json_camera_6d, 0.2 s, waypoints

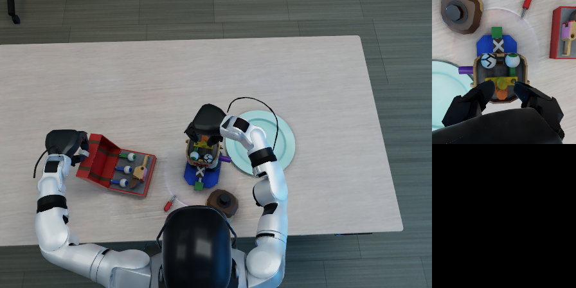R -37 -11 929, -13 46 88, -97 -22 -3, 24, tips -9 67 129, -10 98 129, -47 40 57. L -394 24 953, 0 30 95, 18 -94 30, 14, tips 2 72 121, 1 93 126, 45 46 56. Camera 1064, 1 -34 -94
{"right": {"position": [-0.037, -0.011, 0.929], "rotation": [-0.179, 0.863, -0.473, -0.975, -0.221, -0.034], "gripper": 0.024, "thumb": [-0.009, 0.067, 0.129], "index": [-0.010, 0.098, 0.129], "middle": [-0.047, 0.040, 0.057]}, "left": {"position": [-0.394, 0.024, 0.953], "rotation": [-0.984, -0.172, 0.054, 0.181, -0.937, 0.299], "gripper": 0.014, "thumb": [0.002, 0.072, 0.121], "index": [0.001, 0.093, 0.126], "middle": [0.045, 0.046, 0.056]}}

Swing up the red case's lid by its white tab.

{"right": {"position": [-0.037, -0.011, 0.929], "rotation": [-0.180, 0.862, -0.473, -0.975, -0.222, -0.033], "gripper": 0.021, "thumb": [-0.009, 0.067, 0.130], "index": [-0.010, 0.099, 0.129], "middle": [-0.047, 0.040, 0.057]}, "left": {"position": [-0.399, 0.027, 0.953], "rotation": [-0.985, -0.163, 0.053, 0.171, -0.934, 0.312], "gripper": 0.000, "thumb": [0.002, 0.073, 0.121], "index": [0.001, 0.093, 0.126], "middle": [0.045, 0.046, 0.056]}}
